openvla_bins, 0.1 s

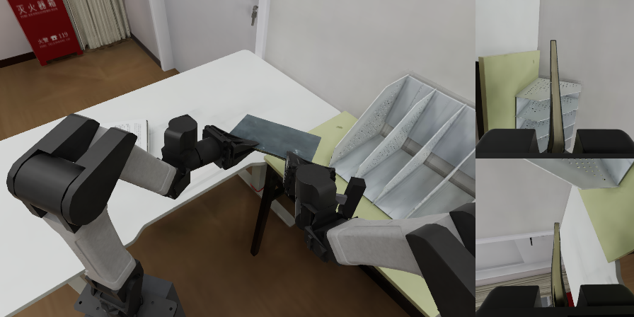R 119 -5 711, 15 -58 80, -10 80 60, 8. L 39 -29 730, 75 -33 57, 11 -79 -61, 7. Camera 716, 2 -66 -75

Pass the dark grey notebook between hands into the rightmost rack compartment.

128 128 128 128 128 128 0 128 128 128 128 128 128 0
